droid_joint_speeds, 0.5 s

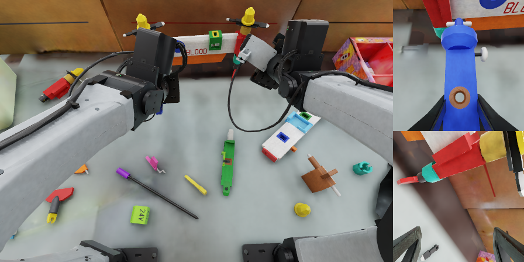R joints 1 97 60 5 2 -64, 489 -200 154, 84 -3 -54, 47 -44 76, 76. L joints -21 91 62 -21 -17 -16, 410 92 145, 69 4 -72, 3 -100 -3, 30. Camera 80 6 553, 43 -1 -90, -3 -100 0

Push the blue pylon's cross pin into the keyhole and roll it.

[0.06, 0.11, -0.19, 0.46, 0.03, -0.26, 0.22, -0.21, 0.24, 0.20, 0.01, -0.09, -0.19, 1.00]
